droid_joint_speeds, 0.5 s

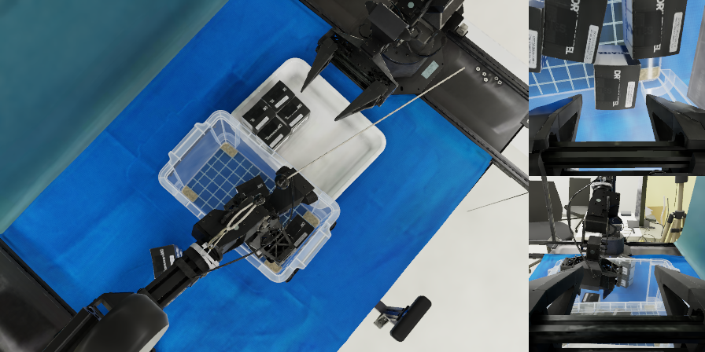R joints 0 -55 66 -1 -12 0, 5 -174 305, 2 100 2, 100 -2 3, 70. L joints -4 17 8 -7 66 3, -54 55 81, -12 2 -99, -99 7 12, 64. Camera -134 134 1230, 13 -15 -98, -75 -66 0

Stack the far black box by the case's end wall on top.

[0.00, 0.00, 0.00, 0.00, 0.00, 0.00, 0.00, 0.00, 0.04, 0.03, -0.01, -0.08, 0.01, 0.08]
